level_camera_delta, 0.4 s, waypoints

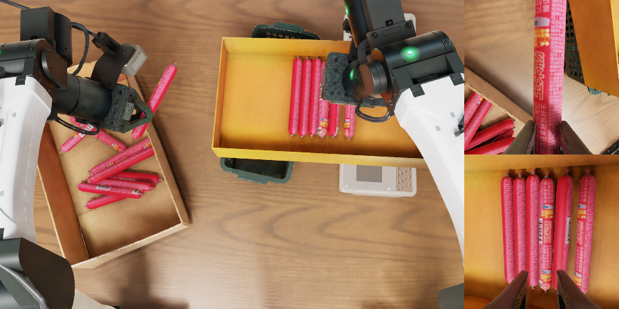R 109 683 258, -19 94 27, 97 22 -7, 21. L -207 689 221, 48 87 5, 83 -44 -35, 16. Camera 875, -9 97 22, 100 9 0

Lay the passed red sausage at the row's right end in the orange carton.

R457450490503499533499 L564475497497482475493
